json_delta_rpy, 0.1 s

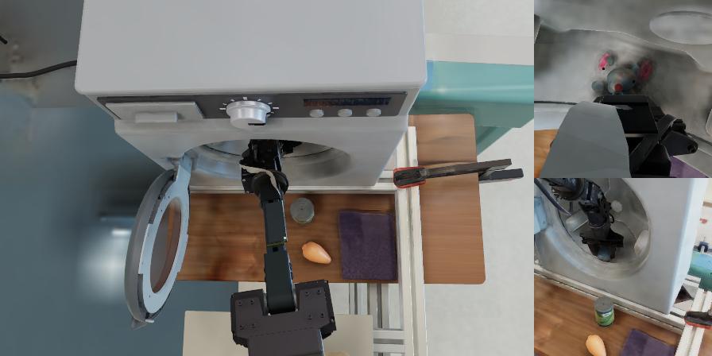R 391 76 121, 25 3 -97, 26 -97 4, 31. Camera 168 -4 927, 21 11 -97, 4 -99 -10

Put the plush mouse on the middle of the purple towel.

{"arm": {"position": {"x": -11.8, "y": -0.2, "z": 9.6}, "rotation": {"roll": 0.9, "pitch": -1.6, "yaw": -0.1}, "grip": 0.25}}
